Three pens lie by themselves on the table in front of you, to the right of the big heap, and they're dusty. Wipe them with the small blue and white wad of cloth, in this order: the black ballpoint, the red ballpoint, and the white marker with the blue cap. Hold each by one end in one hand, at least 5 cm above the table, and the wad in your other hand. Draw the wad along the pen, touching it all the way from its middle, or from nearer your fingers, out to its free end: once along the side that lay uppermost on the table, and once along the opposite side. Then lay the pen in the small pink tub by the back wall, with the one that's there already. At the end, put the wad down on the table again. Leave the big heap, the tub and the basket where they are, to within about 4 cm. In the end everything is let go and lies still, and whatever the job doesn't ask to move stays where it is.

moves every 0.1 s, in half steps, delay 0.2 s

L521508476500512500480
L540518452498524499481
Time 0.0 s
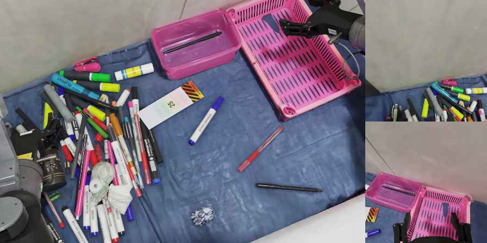C570 R555670371450558564578499563071e599663256 L430674313477561576596502528071e462660186

L559532418496534500488
L572536402497542501500
L578544392496546500500
L577548389493546501500
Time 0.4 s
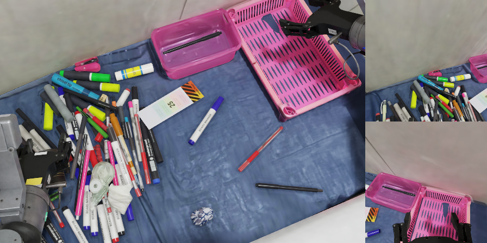C570 R555670371450558564578499563071e599663256 L443678300496560580600501504051e457650170

L577548389493544501500
L578546392493544501500
L578544392493546501500e472400453
L578544392494546499500e475412468
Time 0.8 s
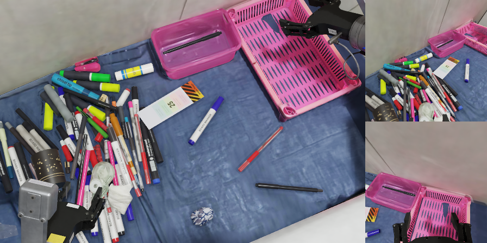C570 R555670371450558564578499563071e599663256 L459685280522561576596502471051e451630151

L586552404493546501500
L593558418493544501500
L603566463494546498500
L603574503494546498500
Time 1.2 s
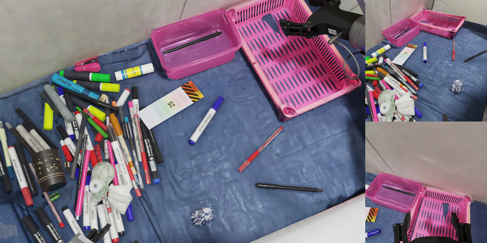C570 R555670371450558564578499563071e599663256 L477695261545563563580502441051e446620149

L585564545500528500500
L572556565502510501500
L558540557
L545528543
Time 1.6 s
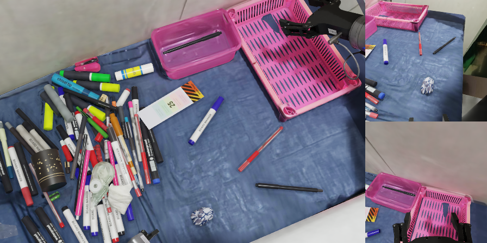C570 R555670371450558564578499563071e599663256 L495709266557565550566500425051e442631158

L522514520
L508502506
hold
hold
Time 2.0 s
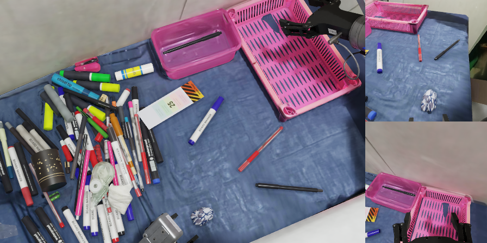C570 R555670371450558564578499563071e599663256 L500713271557564551566500425051e447641163

L506504502
L510506507
L510506507
L508506506
L510508507
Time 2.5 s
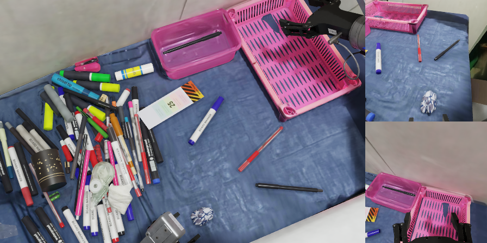C570 R555670371450558564578499563071e599663256 L502714272557564550566500425051e447642164

L508506506
L508504506
L508506506
L508506506
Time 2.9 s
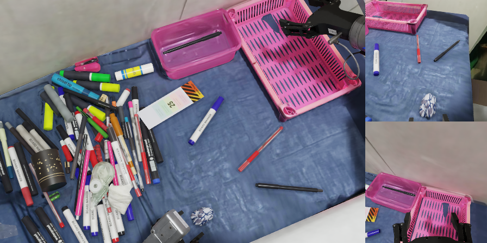C570 R555670371450558564578499563071e599663256 L504715273557564550566500425051e448644165

L508506506
L508508508
L508506508
L508508508
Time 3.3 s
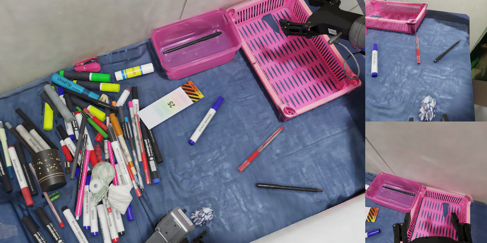C570 R555670371450558564578499563071e599663256 L505716274558564550566500425051e450645166

L508508508
L506506507
L506506507
L508508508
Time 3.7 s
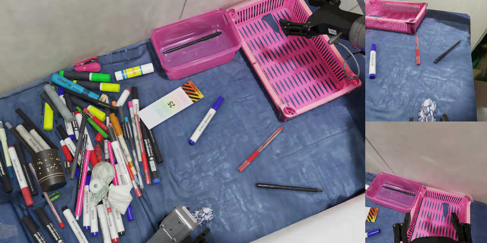C570 R555670371450558564578499563071e599663256 L507717275558564550566500425051e451647167

L508508508
L508508508
L508508508
L506506507
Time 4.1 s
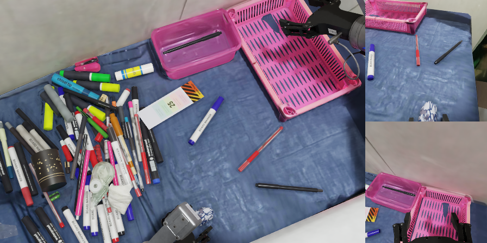C570 R555670371450558564578499563071e599663256 L508719276558564550566500425051e452648168

L506506507
L508508508
L508508508
L503508503
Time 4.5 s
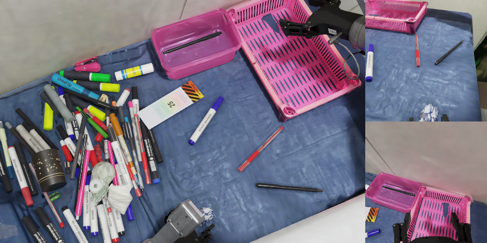C570 R555670371450558564578499563071e599663256 L510720277558564550566500425051e453649169

L499510502
L500510500
L500500500
L500500500
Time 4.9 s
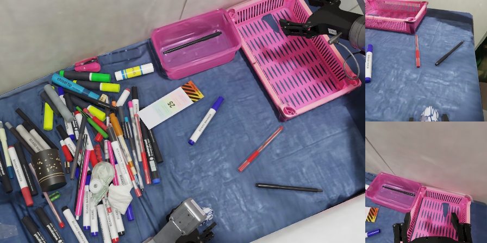C570 R555670371450558564578499563071e599663256 L510721278558564551566500425051e454650170

hold
hold
hold
R500500500500500500460 L500502500501500498460
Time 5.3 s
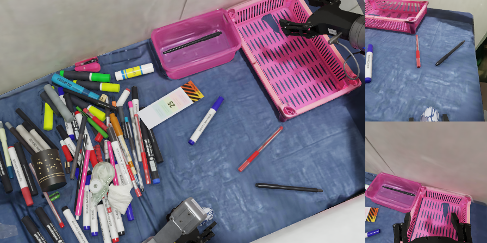C570 R555670371450558564578499563071e599663256 L510721278557564551566500425051e454650170

R500500500500500500460 L500500500501500498460
R500500500500500500468 L498502499500500500462
R500500500500500500487 L500500500500500500476
R500500500500500500495 L500500500500500500476
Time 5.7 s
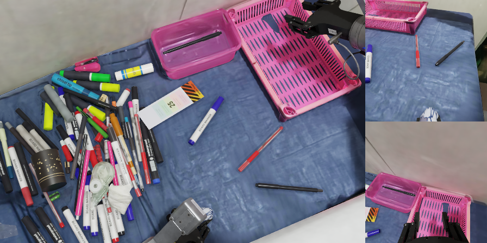C570 R555670371450558564578499563030e599663256 L510721278558564551566500425025e454650170

L500500500500500500476
hold
hold
R504516471500492489500 L492468494
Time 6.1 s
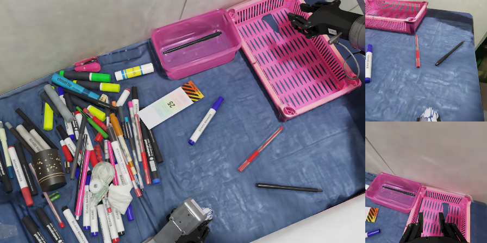C570 R555670371450558564578499563026e601662254 L510721278558564551566500425025e453649169

R508530445499484478500 L485438489
R514550410496474468500 L473404493507506503490
R517560392496470464500 L465386496513512505490
R520570382493470465500 L450392531515514506490
R517568379492470468500 L441410562515514506490
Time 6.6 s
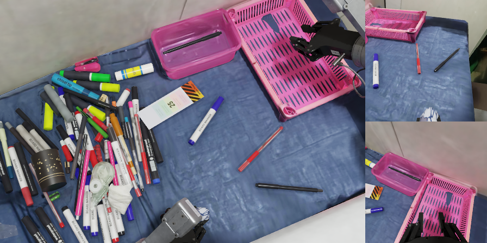C570 R557678355453568556565485574026e611658246 L506704277559563551563504422025e448646168

R519568378487470470500 L430420588517512507490
R518568380484470471500 L429426596517512505490
R521568383483470473500 L427430601517512505490
R520566380478470475500 L427428601517514505490
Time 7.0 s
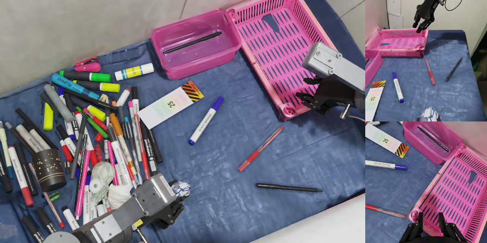C570 R561691332459581541544478587026e623648235 L495688290563560549554512417025e439645177

R525568380473470476500 L433428596517512505490
R526566383471468477500 L438434591516510504490
R526564392470470479500 L454450567512508503490e467486567
R528560403474474480500 L466462551510506502490e469480548
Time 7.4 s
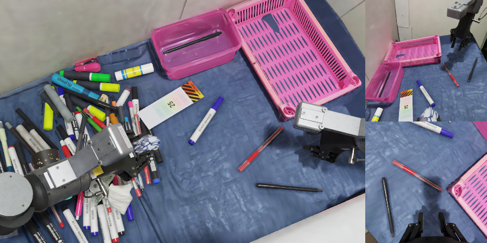C570 R565705308467593517521489597026e633638231 L482675308566557549545522414025e433646193

R522546427485486489500 L482484523506504502490
R515534445494496498500e516468483 L492494508
R509518469e511478489
R507508483 Le491492501
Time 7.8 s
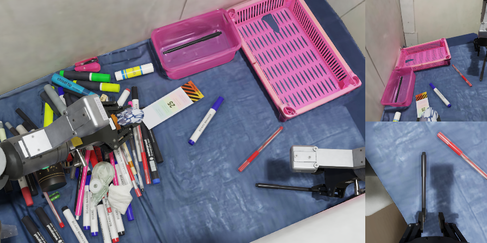C570 R569714294473596504510498600026e637633233 L478670315567555550543526414025e429644200

R502502496 Le491492501
hold
hold
hold
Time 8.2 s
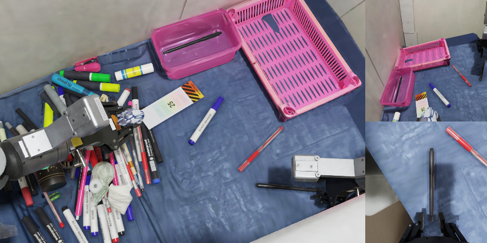C570 R570715292474596503509500600026e638631232 L478670315567555550543526413025e428644200

hold
R499506502
R498510504
R500510504
R500510504500498500500
R499512506
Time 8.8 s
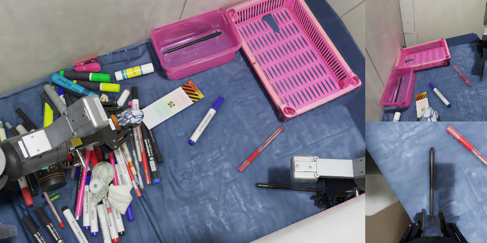C570 R570717292474597503509500600026e638631232 L477670315567555550543526413025e428643200

R499510506
R498510504
R499512502
R499512502
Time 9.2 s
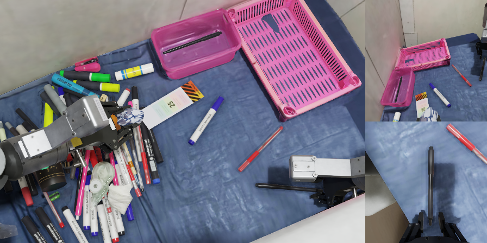C570 R570719292474597502508500600026e638632233 L477670315567555550543526413025e428643200

R499510502
R499508502
R499508502
R499508502
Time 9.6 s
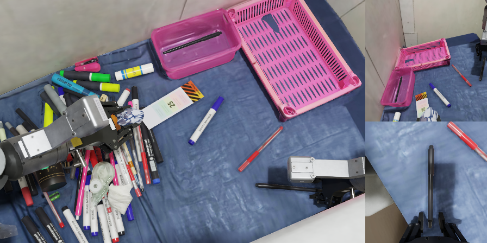C570 R570721292474597502508500600026e637633233 L477670315567555550543526413025e428643200

R499506502
R500506500
R500500500
hold
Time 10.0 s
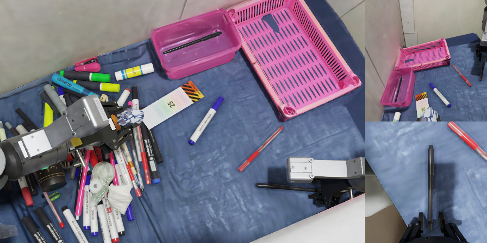C570 R569722293474596502508500600025e637633234 L477670315567555550543526413025e428643200

hold
hold
R500500500500500500474
R500500500500500500474
R500500500500500500487
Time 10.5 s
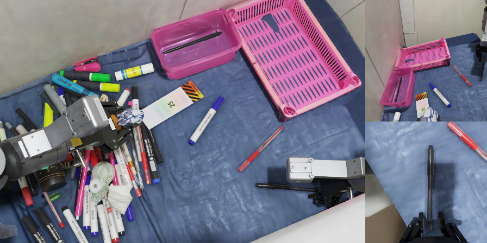C570 R569722293474596503508500600014e637633233 L477670315567555550543526413025e428643200

R500500500500500500493
R498500499500500500493
R498500499500500500493
R496472509
R495444517
R481416540506492507493
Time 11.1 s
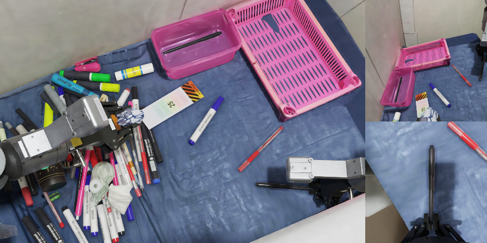C570 R569720293474597501509501600008e638633235 L477670315567555550543526413025e428643200

R471402548510484513493
R446418566515478515492 Le487486501
R425442575515474517493e509504597 Le487484501
R409458576513472521493e499508615
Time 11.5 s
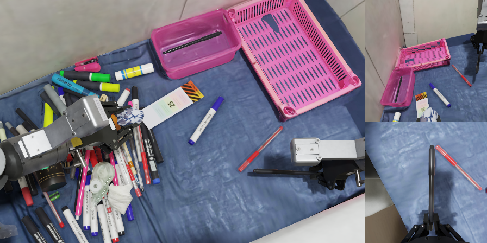C570 R563703301467594503499496600008e639632243 L478670315567554550543526414025e428643200

R414466581514472519493
R408466578511474520493
R405464581511474520493
R405464581510474522493e453518600
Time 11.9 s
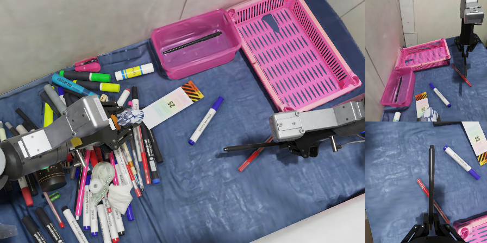C570 R544696315453588501481488597008e636636262 L477670315567555550543526413025e426642200

R403464580510474524492e448514597
R414466579509474519493 L525486506e495494513
R416466571505476519493 L551474513497500501490e499500523
R431472555504482517493 L583476524498500504490
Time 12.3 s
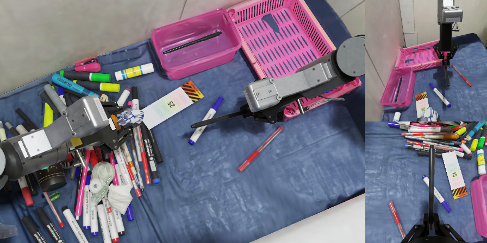C570 R526691329440580495464479591008e627640279 L479669315567555550543526414025e427642202

R450478542503488512492e468488554 L604482537500500504490
R474488521502494505493e496474540 L609510546
R497496512 L598534555
R501498503 L585552551
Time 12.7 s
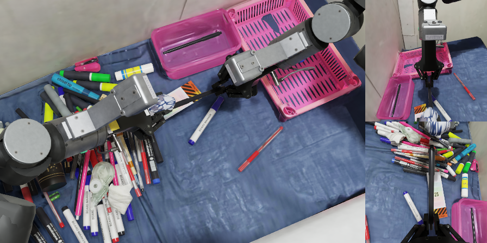C570 R515687337434575490457474587008e618642289 L496667323565557550543527414025e431646212

L579550549
Re512478514 L560538538
Re513474514 L545526528
R505500504 L522514514
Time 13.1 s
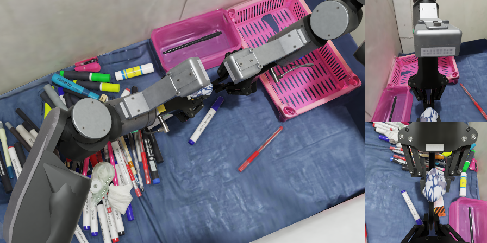C570 R515687337434574490457474587008e619639291 L511678332565557549543526413025e439651222

L509504504
hold
hold
hold
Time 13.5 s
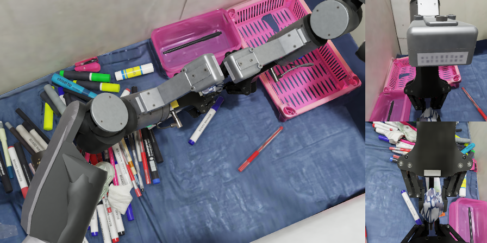C570 R515687337435575490457474586008e620637292 L514679334565557549543526413025e442652225

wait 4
L498504499
L496508500
L494510499
L494512499
L494512499
L494510499
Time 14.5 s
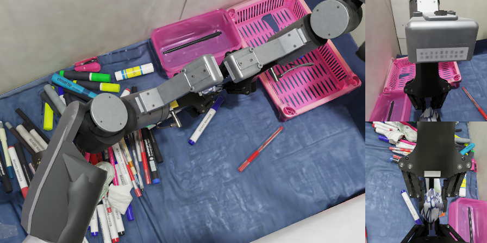C570 R515687337435575490457474586008e620637292 L514680334566557549542526413025e442652225

L494510499
L492512499
L490514498
L500500500500500500490
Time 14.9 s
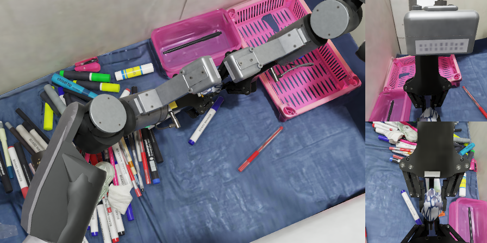C570 R515687337435575490457474586008e620637292 L513681334566556549542527413025e442652225

hold
hold
hold
L498504499
L498504499
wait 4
L491500496497498501490
L482496490497496503490
L472492484
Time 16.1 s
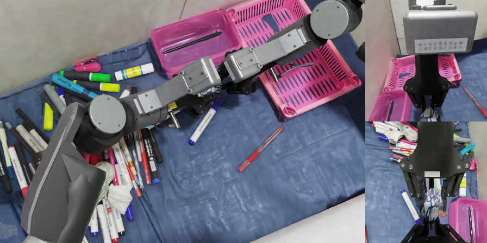C570 R515687337435575490457474586008e620637292 L513681334566557550542527413024e442652224

L467492480
L460490477
L454490474
L450490474
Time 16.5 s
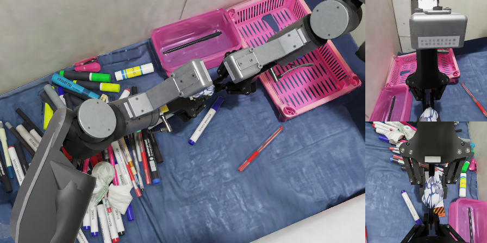C570 R515687337435575490457474586008e620637292 L508678331565557550543526414024e438651221

L451488473
L453486473
L453486473
L454486474
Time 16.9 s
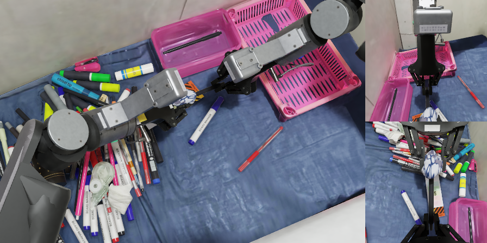C570 R515687337435575490457474586008e620637292 L498676325565558550543526414024e433648214

L454486474
L456490475504504491490
L460490477510508481490
L456526486513508469490
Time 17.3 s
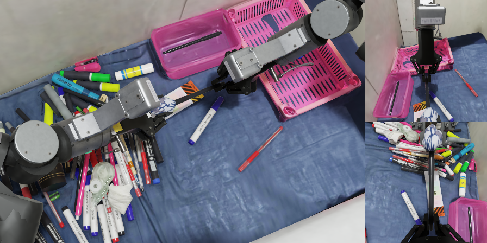C570 R515687337435575490457474586008e620637292 L490673320567555549542526413024e430646208

L458554495516510461490
L492562514515508461490
L528548531516508461490
L558530538517510466490
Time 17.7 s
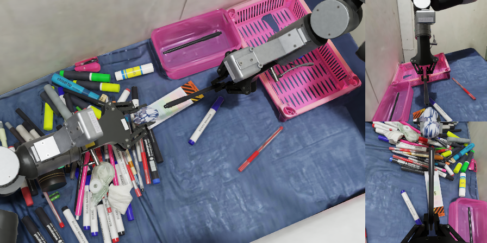C570 R515687337435575490457474586008e620637292 L483680319581530549543526413024e434649208

L565522541512508472490
L569514542506504485490e537510561
L569514542e525504550
L565512536
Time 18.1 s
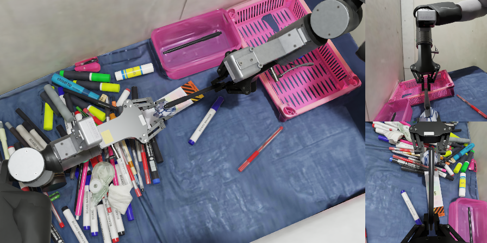C570 R515687337435575490457474586008e620637292 L496686327588510547543526414024e444655219

L562510533
L547504527
L535498519
L519496510
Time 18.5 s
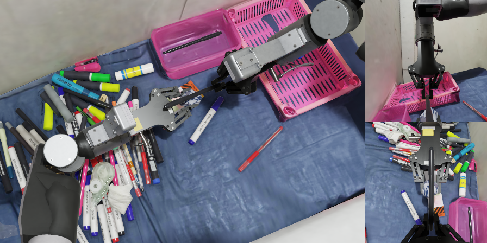C570 R515687337435575490457474586008e620637292 L507689334588510547543526413024e449655226

L509496504
L502496501
L502496501
L502494501
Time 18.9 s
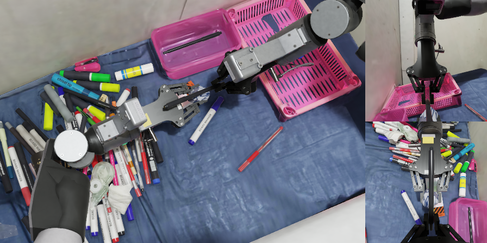C570 R515687337435575490457474586008e620637292 L509690335588510547543526413024e451656228

L502494501
L502494501
L502496501
L502496501
L502496501
L502496501
L502496501
L502496501
L502496501
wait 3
L502498501
L502494501
L503492499
L503494499
L500500500
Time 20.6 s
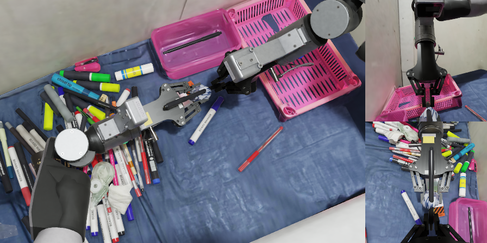C570 R515687337435575490457474586008e620637292 L510688335588510546543526413024e451656228

hold
hold
hold
L500498500
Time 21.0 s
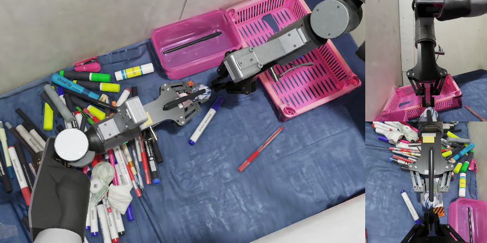C570 R515687337435575490457474586008e620637292 L510688335588510547543526413024e451656228

L501498498
L501498498
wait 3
L495496496
L490492493
L479486487
L472482484
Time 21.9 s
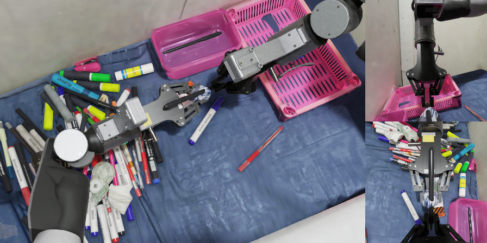C570 R515687337435575490457474586008e620637292 L509688334588510546542526413024e450656226

L465476481
L461474479
L457472478
L456472477
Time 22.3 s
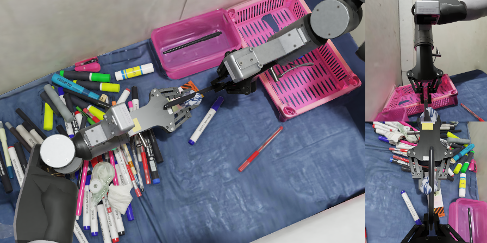C570 R515686337435575490457474586008e620637292 L503685329588510546542526413024e446655222

L456474475
L456474475
L458476476e463480474
L458478476e461476475
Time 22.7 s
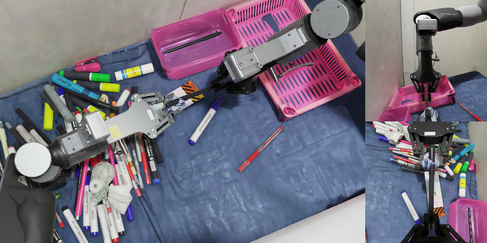C570 R515686337435575490457474586008e620637292 L495679324588510546542526413024e440652216

L459482474
L457486473
L472494484
L488502497
